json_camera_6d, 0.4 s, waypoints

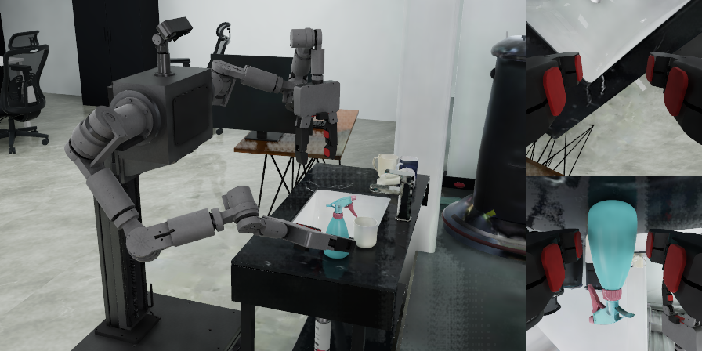R 218 200 1885, 57 17 81, -78 -22 59, 106. L 201 -68 2291, 1 94 33, -89 16 -43, 106. Camera 891, 0 -94 -34
{"right": {"position": [0.218, 0.200, 1.885], "rotation": [-0.280, 0.960, -0.003, -0.776, -0.224, 0.590], "gripper": 0.106}, "left": {"position": [0.201, -0.068, 2.291], "rotation": [0.456, 0.294, -0.840, -0.890, 0.161, -0.427], "gripper": 0.106}}

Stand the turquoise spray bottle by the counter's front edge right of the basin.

{"right": {"position": [0.222, 0.202, 1.890], "rotation": [-0.273, 0.962, -0.008, -0.779, -0.216, 0.589], "gripper": 0.106}, "left": {"position": [0.198, -0.067, 2.291], "rotation": [0.456, 0.295, -0.840, -0.890, 0.160, -0.427], "gripper": 0.106}}
